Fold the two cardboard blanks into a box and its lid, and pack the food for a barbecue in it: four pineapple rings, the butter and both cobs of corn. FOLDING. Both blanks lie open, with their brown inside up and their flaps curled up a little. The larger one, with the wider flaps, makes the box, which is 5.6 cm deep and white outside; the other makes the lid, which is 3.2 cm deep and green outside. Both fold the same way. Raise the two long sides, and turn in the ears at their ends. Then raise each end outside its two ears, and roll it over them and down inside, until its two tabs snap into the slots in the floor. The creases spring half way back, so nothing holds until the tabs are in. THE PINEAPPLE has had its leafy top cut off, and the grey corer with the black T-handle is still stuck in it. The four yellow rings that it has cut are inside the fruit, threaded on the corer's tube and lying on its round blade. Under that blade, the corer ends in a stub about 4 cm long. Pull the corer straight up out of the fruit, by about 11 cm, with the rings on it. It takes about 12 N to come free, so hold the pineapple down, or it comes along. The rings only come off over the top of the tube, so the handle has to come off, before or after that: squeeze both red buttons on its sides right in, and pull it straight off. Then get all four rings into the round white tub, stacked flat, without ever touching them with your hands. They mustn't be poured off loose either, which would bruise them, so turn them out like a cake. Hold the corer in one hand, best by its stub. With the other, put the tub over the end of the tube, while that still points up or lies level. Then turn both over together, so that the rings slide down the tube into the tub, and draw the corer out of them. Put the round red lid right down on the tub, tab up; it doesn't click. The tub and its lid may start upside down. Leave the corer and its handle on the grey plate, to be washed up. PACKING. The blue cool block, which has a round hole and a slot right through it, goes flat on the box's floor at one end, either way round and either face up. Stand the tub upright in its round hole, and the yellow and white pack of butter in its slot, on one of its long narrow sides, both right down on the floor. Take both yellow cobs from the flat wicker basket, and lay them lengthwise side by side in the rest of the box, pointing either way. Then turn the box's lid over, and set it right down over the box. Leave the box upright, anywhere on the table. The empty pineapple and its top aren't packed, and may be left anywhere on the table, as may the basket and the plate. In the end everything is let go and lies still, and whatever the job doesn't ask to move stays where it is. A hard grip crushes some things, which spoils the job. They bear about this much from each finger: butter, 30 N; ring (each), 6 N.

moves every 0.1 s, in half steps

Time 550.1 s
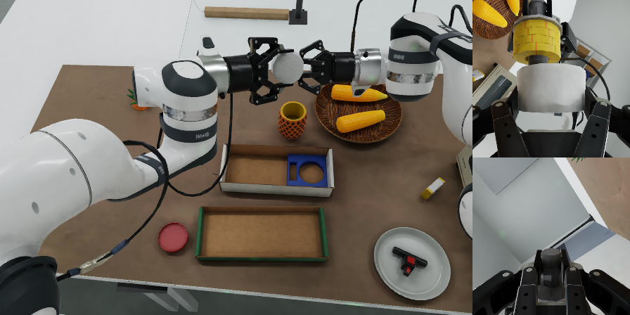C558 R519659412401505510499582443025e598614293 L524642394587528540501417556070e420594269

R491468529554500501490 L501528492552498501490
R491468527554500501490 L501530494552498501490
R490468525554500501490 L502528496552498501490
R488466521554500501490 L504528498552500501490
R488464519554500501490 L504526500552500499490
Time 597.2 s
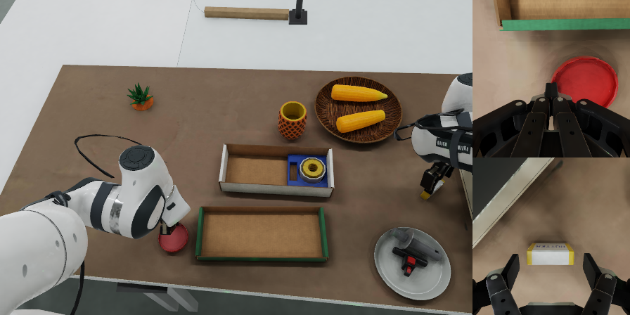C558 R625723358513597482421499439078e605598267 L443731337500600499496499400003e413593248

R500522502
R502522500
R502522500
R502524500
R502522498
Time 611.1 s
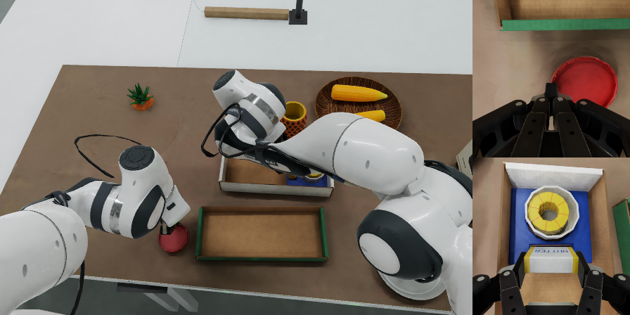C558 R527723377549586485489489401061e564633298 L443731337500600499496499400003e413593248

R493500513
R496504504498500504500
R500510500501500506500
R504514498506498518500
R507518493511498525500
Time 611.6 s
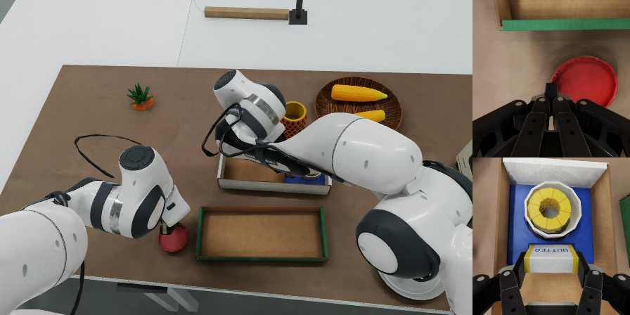C558 R525725379546588486489490401061e565633298 L443731337500600499496499400003e413593248

R513510489508500521500
R518510482509500525500
R522512476511500527500
R520512476508498521500
R523512472510498523500
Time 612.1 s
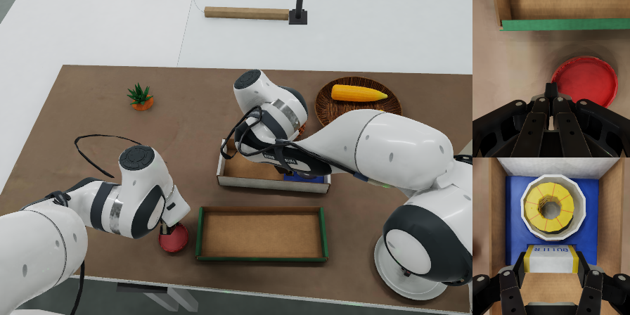C558 R526727380533594492489495401061e572624295 L443731337500600499496499400003e413593248

R523512470511498525500
R519508470508498521500
R519506470505496514500
R515506470501494508500
R511506473498494504500
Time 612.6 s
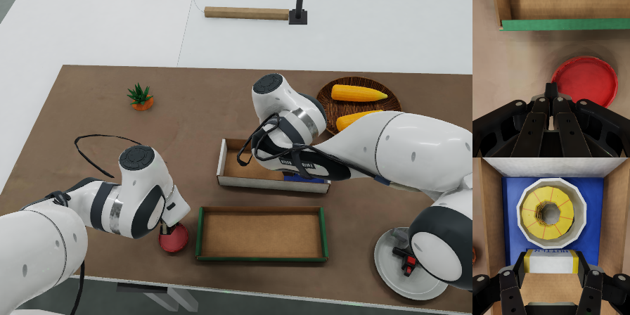C558 R528728380522598499488501401061e578616291 L443731337500600499496499400003e413593248

R507506473496494502500
R507506473496494500500
R508506477496496500500
R506506483
R505506487
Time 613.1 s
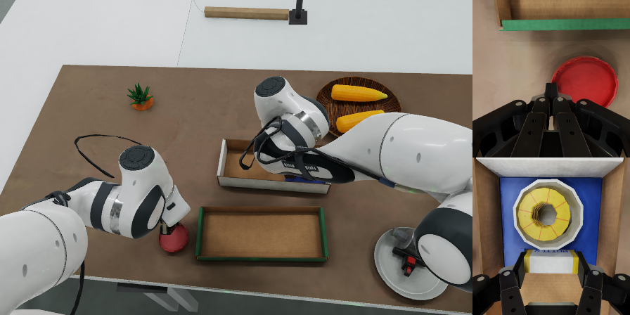C558 R528728377521598499490501400061e579615289 L443731337500600499496499400003e413593248

R503506490
R503506494
R502506496
R502506496
R502506496
R502502498498500500509 L502470502
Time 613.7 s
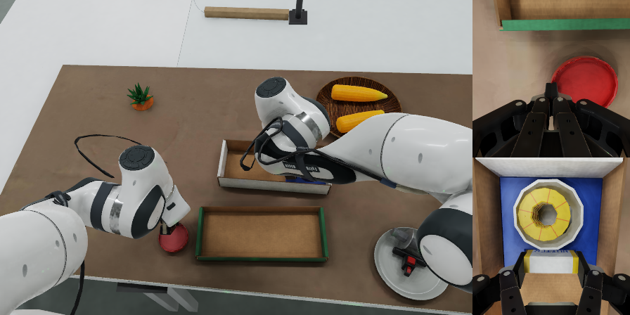C558 R528728377521598499490501400061e579614289 L443731337500600499496499400003e413593248

R500496498498500500509 L502440502500500498498
R500492500500500500509 L502412502
R499486506 L500416500502500496498
R495482511 L515414507502500480498
R495482511 L529416511501500466498
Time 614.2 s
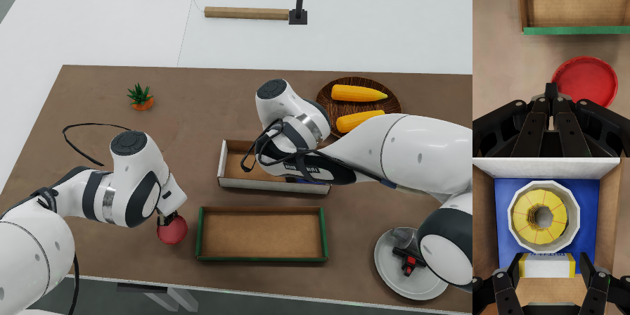C558 R529729375521598497490499400070e579614289 L444719339505600500496500400003e411594242

R495452509502496502500 L538430514498500458498
R495422509502494504500 L542444514498502458498
R495396509502492504500 L543458512498502460498
R496400504501478508493 L552460515497502454498
R496414500499464512493 L558458518497502448498
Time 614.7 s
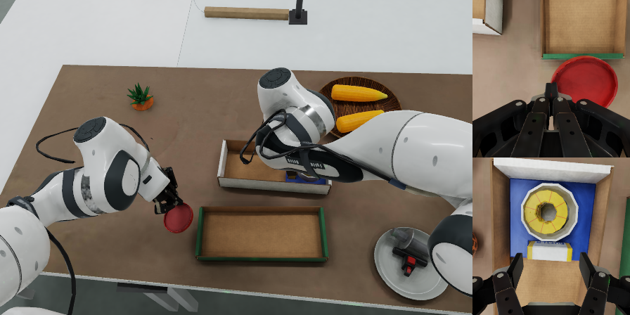C558 R527719376517599500498500400067e581610285 L450710344531595500497501400003e407594240

R496436496497456514486 L563456524496502444498
R498450496498452516493 L563456530494502444498
R496458498500450518487 L564458532494502444498
R492458501502448520493 L564458536496504444498
R492458501504448520483 L562458538496504444498
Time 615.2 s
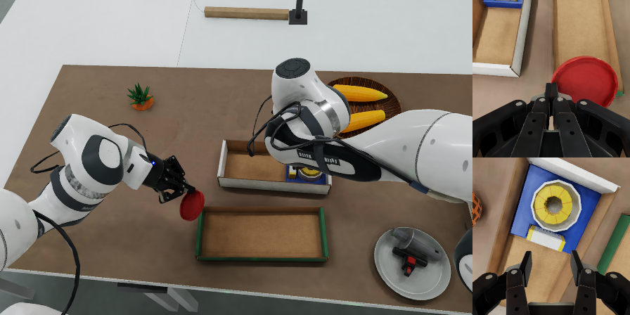C558 R527712374506600501529499404050e586606280 L460703349563578498497501400003e403593247

R490454501504446522489 L562458538496502444498
R490454499506446521490 L560458540496502444498
R490452501508448519500 L560458540496502444498
R492452501508448519493 L561460542496502444498
R490452499510448519493 L559460542496502444498
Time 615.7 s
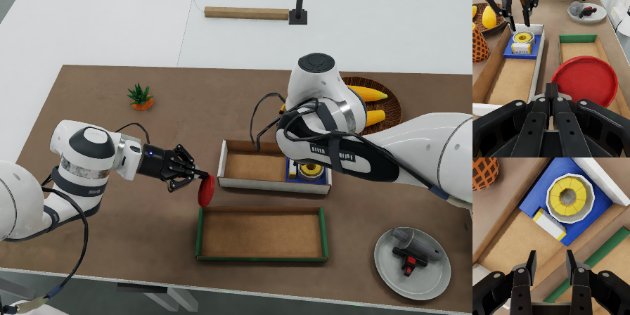C558 R525707373492600502559506419036e589602275 L470694355587550497496501400003e405593260

R490452501512448519493 L559462544496502444498
R490452501514448519500 L557464545496502444498
R490452501514448519500 L557464545495500446498
R488452501516448518500 L557466545495500446498
R488452501518448520500 L557466545495502446498
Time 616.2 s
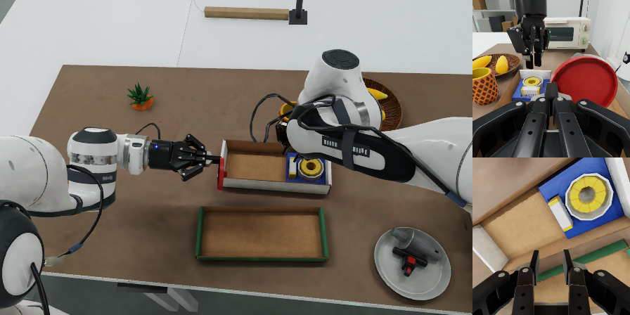C558 R523701371478598503580519444032e592599269 L480686362599515496496500400003e410595276

R488452501518448520500 L555466543497502446498
R488452501520448520500 L553468545497502446498
R488450501522448518500 L551468545497502446498
R488450501524450518500 L555468543495502446498
R486450499524450518500 L557468543494502444498
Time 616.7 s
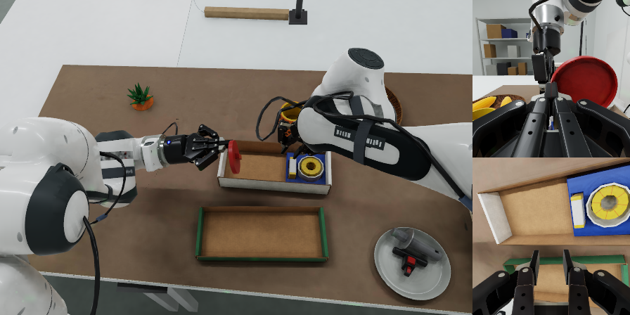C558 R522696370465593503590535475032e593597265 L489679369598479496496501400003e417602294

R486448499526450519500 L554468541494502444498
R486448501528452519500 L552466541496502444498
R486448501530452519500 L535478531496502460498e539554564
R486448501530452517500 L520490520498502476498e528536539
R486448501532452517500 L509496509499502490498
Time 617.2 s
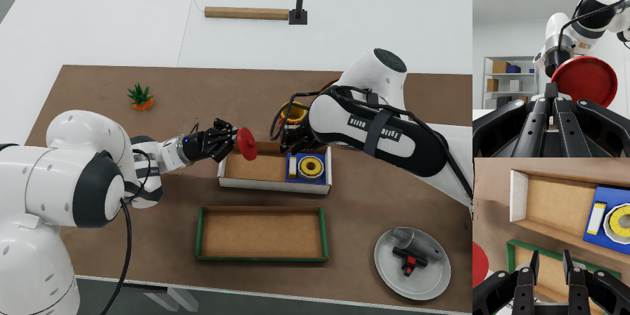C558 R521690369452588504588548509032e594596260 L496675374589454497497500400003e423612307

R484448502532454519500 L504492504
R484448502534454519500 L504490502
R486448501536456518500 L506490499
R486446501538456518500 L506494497
R486446501538456518500 L506496497
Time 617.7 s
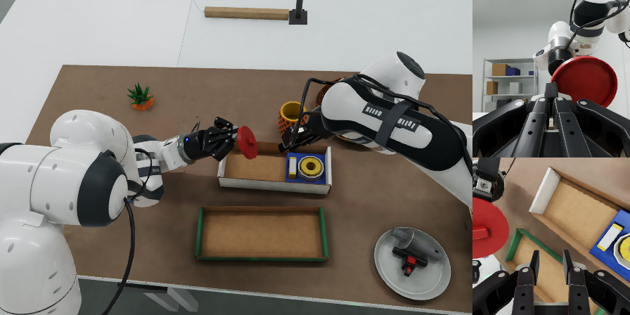C558 R519685367440580505574553541032e594595256 L496674375588453496496501400003e424612308

R486446501540458518500
R486446499540458518500
R486444499540458518500
R486444497540458518500
R483442496542458518500
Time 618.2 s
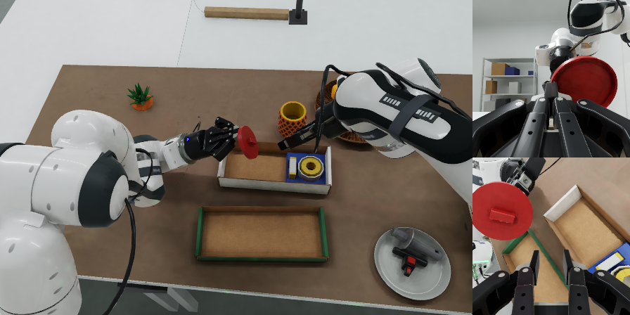C558 R518680367430571507555547570032e594594253 L497674375588453496496500400003e425612308

R483440494542458518500
R483440492542460518500 Le512500497
R481438490542460520500 Le512500497
R481438490544462520500
R481438490544462520500 L502502496
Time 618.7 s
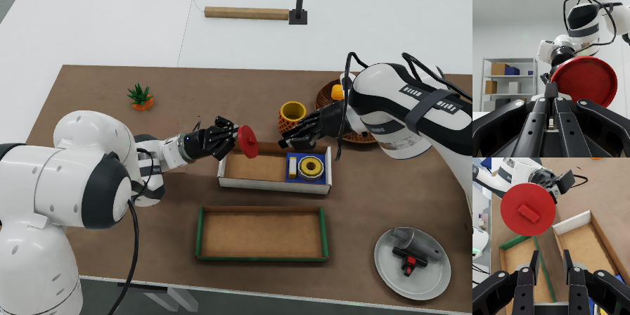C558 R517675366422562508535532588032e595594251 L497674375588453496496500400003e426612307

R481442490542464518500
R481444490538466518500
R479446492534470517500
R479448494532472515500
R479448494532472515500
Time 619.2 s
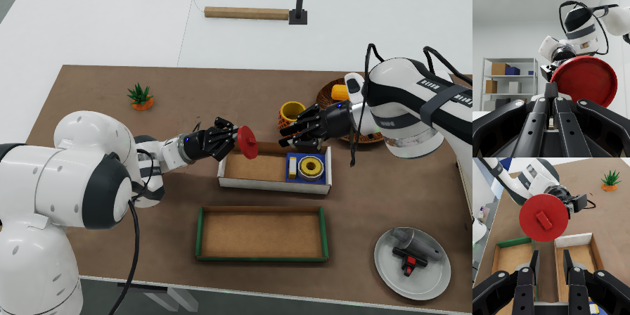C558 R516670365415552507516512598032e595593250 L496674375588453496496500400003e426612307

R479448494532472515500
R481452496523478512500
R484458498515484509500
R484462500511488507500
R484464500507490505500
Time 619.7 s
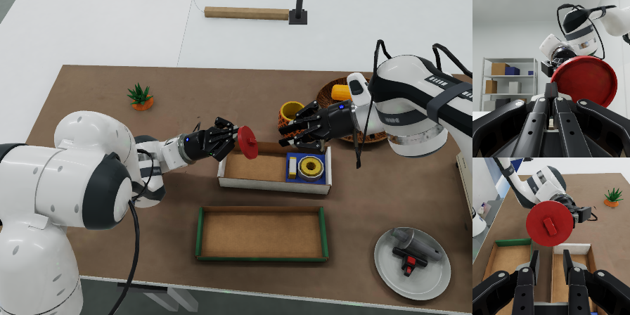C558 R515668364413549506508502600032e596593251 L497674375588453496496500400003e426612307

R484464500505492506500
R484466500505492506500
R486468503504494504500
R488476505
R492486505
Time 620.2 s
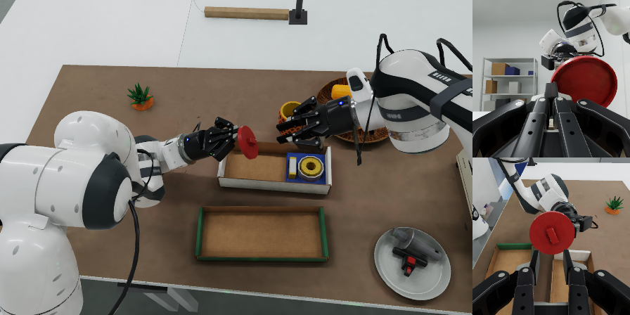C558 R513664364412547504505500600032e596593250 L497674375588453496496500400003e426612307

R496496504
R498502502
R500506502
R500506502
R500506502
R500506502
R500506502
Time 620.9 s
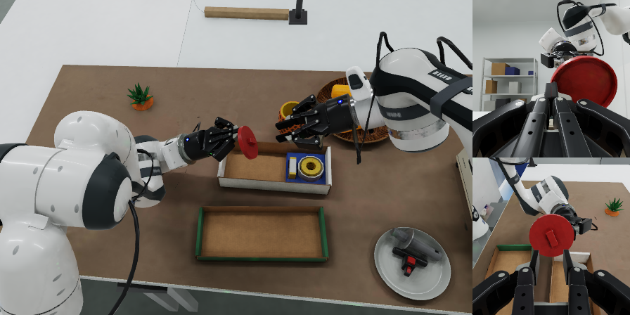C558 R513663364411546504505500600032e596593250 L497674375588453496496500400003e426612307

R500504502
hold
hold
hold
hold
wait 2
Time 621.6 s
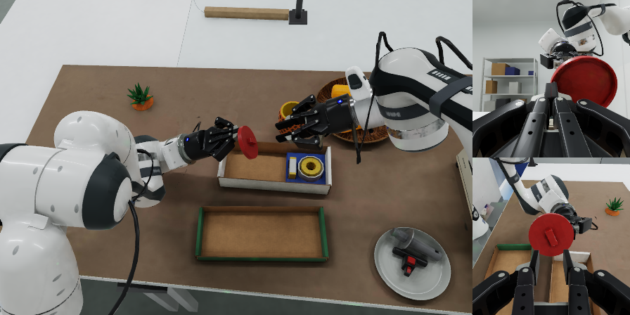C558 R513664364412547504504500600032e596593251 L497674375588453496496500400003e426612307

hold
R488508501514494499500
R476514502528486499500
R466520503542478498500
R461526508550476499500
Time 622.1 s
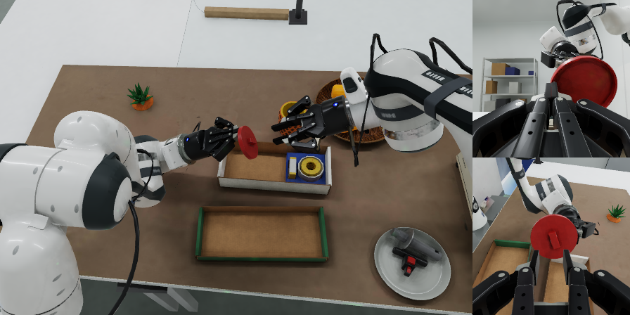C558 R511665363412547502498492600032e596594252 L497674375588453496496500400003e426612307

R457528510552476499500
R455526513554476501500
R455522515540484502500
R459516514526494503500
R465512516515500505500
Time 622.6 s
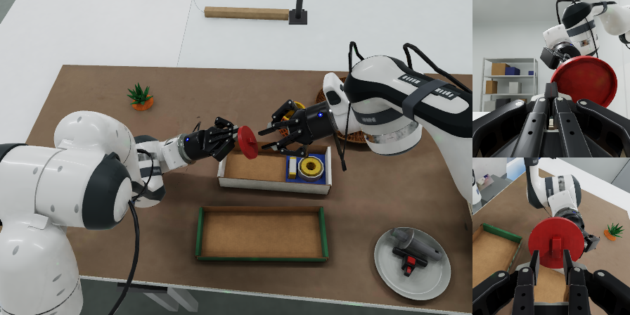C558 R504670363412548501483468593032e595595256 L497674375588453496496500400003e426612307

R475506513511502505500
R479506512509502505500
R481506512508504503500
R479506512506504503500
R475508513506504503500
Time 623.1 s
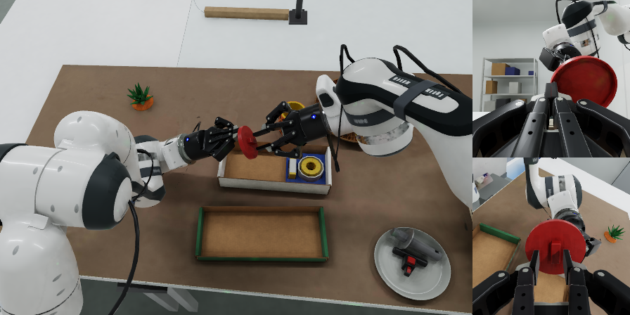C558 R501671364412548501482466592032e594595258 L497674375588453496496500400003e426612307

R477506510507504505500
R481504512507504505500
R487502511507504505500
R491500511506504503500
R493500511506504503500
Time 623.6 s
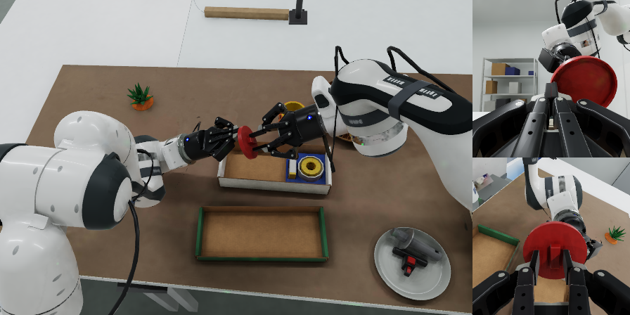C558 R499672364412548500482466592032e594596260 L497674375588453496496500400003e426612307

R493498509506504503500
R495500509506504503500
R495500507506504503500
R498502504
hold
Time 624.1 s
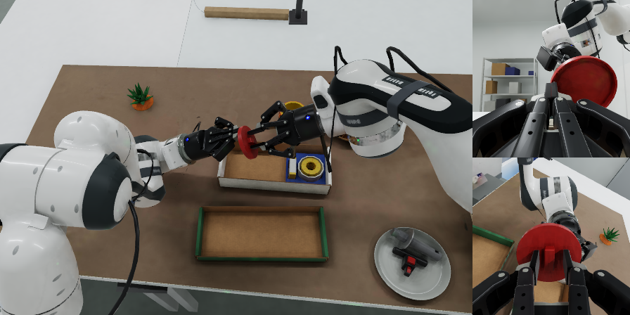C558 R497672365411546503484463592032e593596260 L497674375588453496496500400003e426612307

R504502498
R504502496
R504502496
R504502496
R504502496
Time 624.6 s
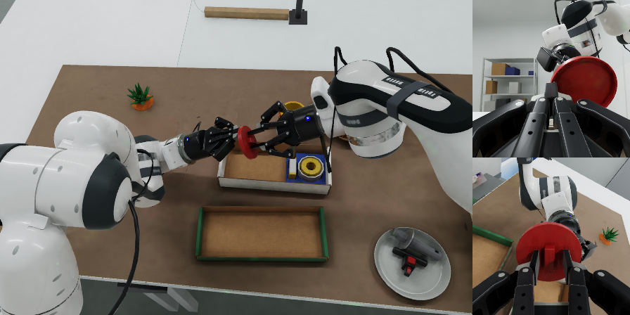C558 R497672366411546504485463592032e593596260 L497674375588453496496500400003e426612307

R504500496
R504498496
R504498496
R504498496500500500468
R502498498500500500468
R502496498500500500468
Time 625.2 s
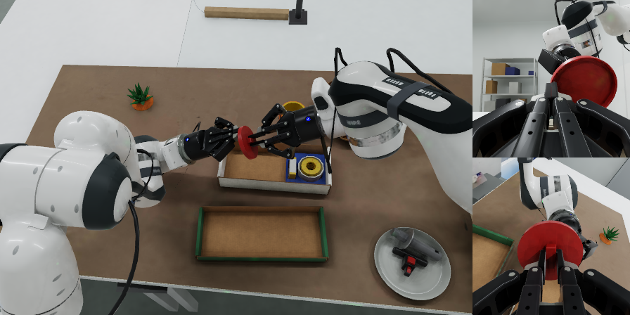C558 R498673365411546504485463592014e593596260 L497674375588453497496500400003e426612307

R502496498500500500485
R500496498500500500488
R500496498500500500488
R500496498500500500488
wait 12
L498502502498500500520
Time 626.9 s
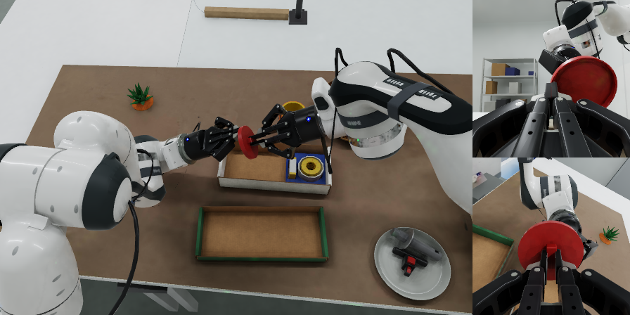C558 R498672365412546504485463592012e593596259 L497674375588453496496500400003e426612307

L498502502498500500520
L500502502498500500519
L500500502500502500506
R502508504
R504512504 L502498502
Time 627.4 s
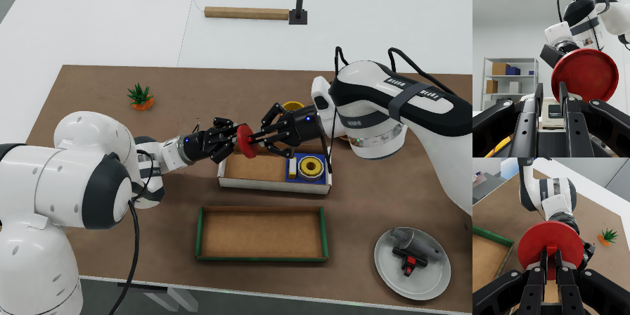C558 R498671364412546504484462591012e593595258 L496674375588453497496499400023e426612307

R502512504 L502498502
R502508504 L502498502
R499504506
R499502506
R499502506
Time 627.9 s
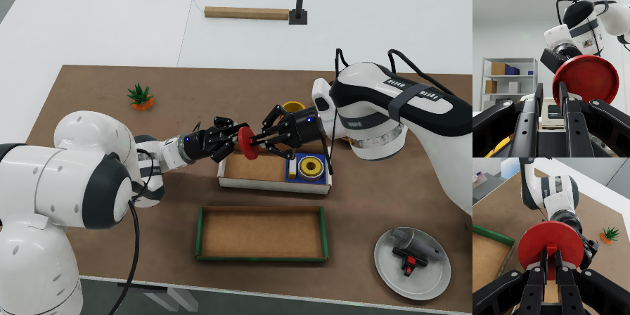C558 R498672364412547504485463592012e593595259 L497674375588453496496500400023e426612307

R499500506
R496498504
R496496504 L472512501
R496494504 L446526501
R496496502 L422536502
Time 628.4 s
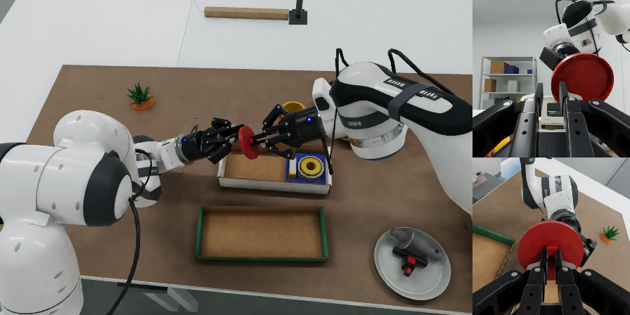C558 R498672365412547504485463592012e594595259 L493676375589454496495499400023e425613308

R496498502 L428530501
R514490499 L437528492488502503506
R532482497 L450524483477508510506
R532482497 L463514474465512516506
R527486493 L471506469458514518500
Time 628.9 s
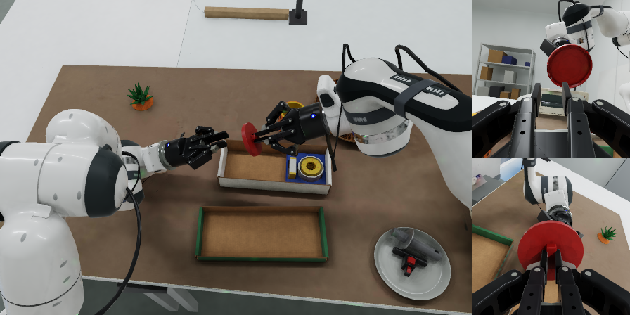C558 R500671366411545504486464592012e594595259 L483683374590457497491489401029e422615312

R544508494498500484490 L479500468456512521506
R562530494497500470490 L485494467456510521506
R566534493495500466490 L489488471466508518505
R574540499496504462490 L489490469466506518500
R581544502496506458490 L489492469464508518500
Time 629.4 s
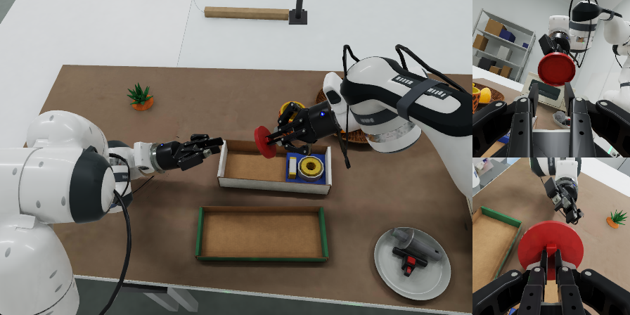C558 R510676367418558502480469593012e595595259 L479684371595468498484460410035e419610306

R573540503496506462490 L491494471467506515500
R577542504496506460490 L491494469465506516506
R583546506498506458490 L491498469464506518506
R573540507498506462490 L493496471469504515506
R575542508498508460490 L493496469468504517500
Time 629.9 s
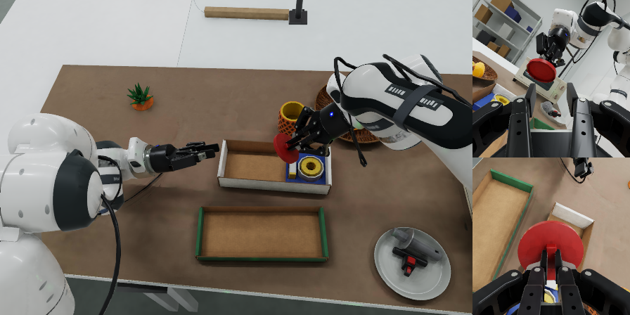C558 R522684368432573501476477594012e596595259 L476685368597476498484442420040e417606301

R581546510500508458490 L493496467464504518500
R571540511500506462490 L495496468467504515500
R575544510500506462490 L493496469465502516500
R580548514500508460490 L493498467463502516500
R572546513500508464490 L493498469467502515500
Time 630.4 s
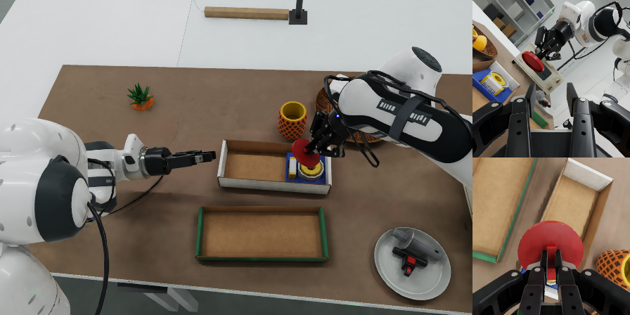C558 R535692369450587500475485596012e596595259 L474687365599485498487424436040e415603296

R574548515500508462490 L493498467467500515500
R578552516500506460490 L493498467463500516500
R568544515500506464490 L495498468467500513500
R570546519500506464490 L493498467465500516500
R574546521502506460490 L492500465463498516500
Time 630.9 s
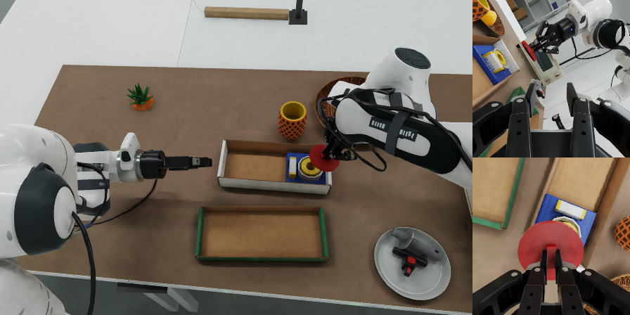C558 R549701370474596499476494597012e596596262 L472689361600495498495410456040e413599290

R566540519503506466490 L495498468467498513500
R568542519502506464490 L495498466467496513500
R572544521502506462490 L492502465463496516500
R564538520503506466490 L495500466467498513500
R540526514502504478490 L492502465463496516500
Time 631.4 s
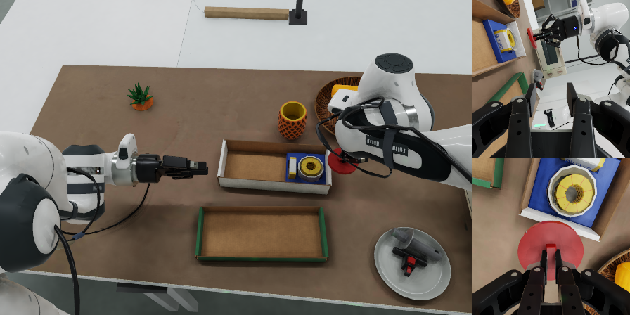C558 R562710373495600499479500598012e597597266 L470692358600505499504403478040e410597283

R517510510503500488490 L490504463459494516500
R507500507503500492490 L490508459454492519500
R503494506503498494490 L489508455452492519500
R503494506503498494490 L489508455452490519500
R502496504503498494490 L489510455452490519500
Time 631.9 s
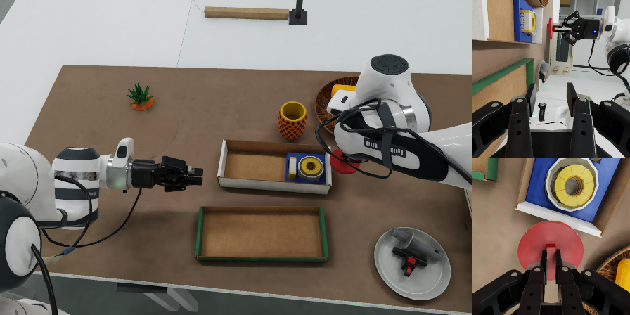C558 R564711374498600499479500598012e597598268 L466696354598518499518402508040e407595276

R502498502 L489512455450488519500
L491512455450486519500
L491514455452484519500
L493514452452484519500
L495516452454482519500
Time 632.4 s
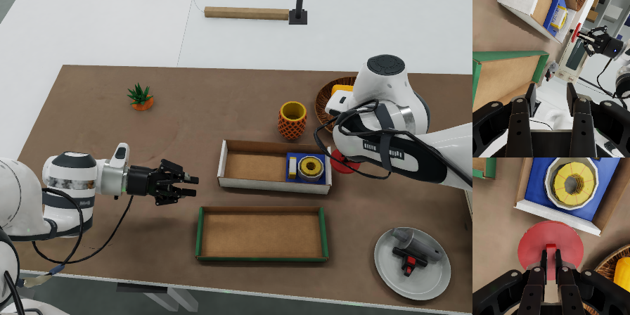C558 R564711374500600500479500598012e596598268 L462701350595531500528413541040e404593268

L495518452454482519500
L493520452454480519500
L491520453454480519500
L489522455454478519500
L489522455456476519500
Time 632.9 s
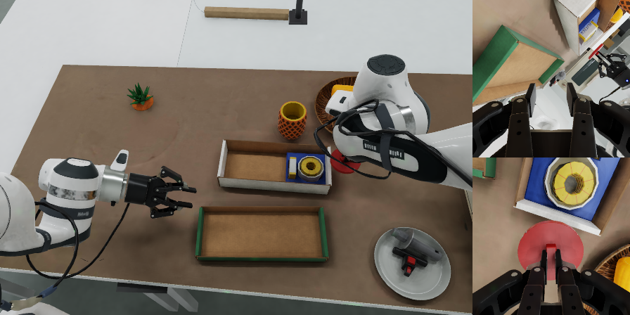C558 R564711374500600500479500598012e596598268 L460707345590543500532435569040e402593261

L489524455456474519500
L489524453458474520500
L487526453458472520500
L487526453460472520500
L487528455460470518500
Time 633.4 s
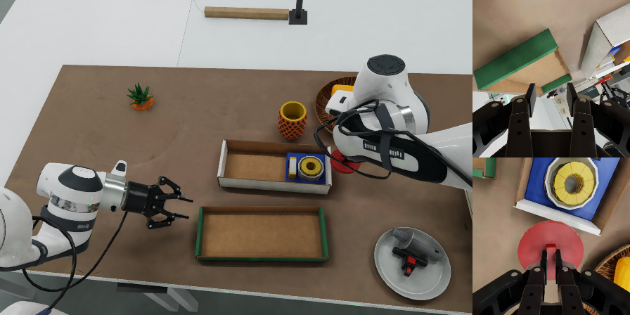C558 R564711374500600500479500598012e596598268 L456713340583556500525462589040e401593255

L487530455460470518500
L492520463473478513500
L494520464475480513500
L494518464477482512500
L494518464477482512500
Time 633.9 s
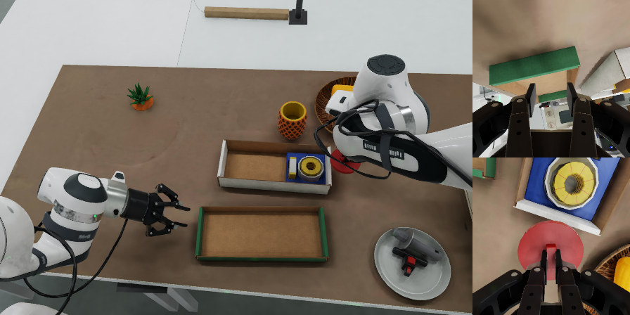C558 R564711374500600500479500598012e596598268 L454718336578562500515482597040e401593251

L497512470485488510500
L497510472487490507500e507502469
L497510472487490507500e507502471
L495512472485488508500
L495514472485488510500
